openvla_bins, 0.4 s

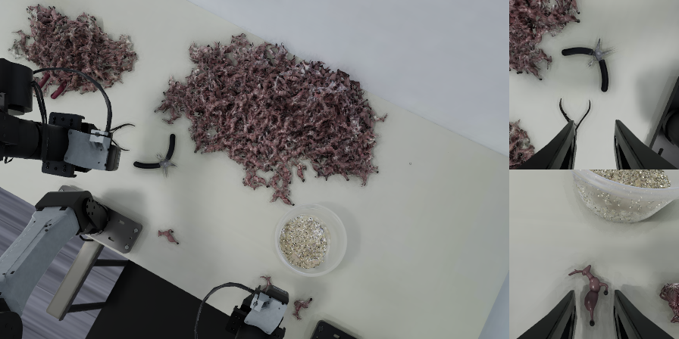R 23 261 697, 27 -45 85, 92 39 -9, 34. L -286 -36 629, 35 6 93, -14 99 -1, 36. Camera 753, 0 -15 -99

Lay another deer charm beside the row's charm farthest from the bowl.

110 89 116 125 130 142 104 128 128 128 128 128 128 95
